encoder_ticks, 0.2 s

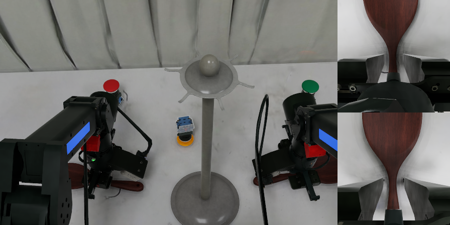R joints 8 145 107 -43 3 -94, 503 -195 15, 16 -2 -99, -97 -20 -15, 33. L joints -3 147 113 -55 -4 96, 483 231 18, 2 5 -100, 99 -17 1, 31. Camera -17 22 856, 64 7 -77, 4 -100 -5
2138,3703,3271,1560,2078,975,33,2017,3723,3334,1424,2003,3142,31

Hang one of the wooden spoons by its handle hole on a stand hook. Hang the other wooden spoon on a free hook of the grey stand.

2140,3702,3258,1584,2075,983,0,2018,3736,3340,1425,2003,3143,0
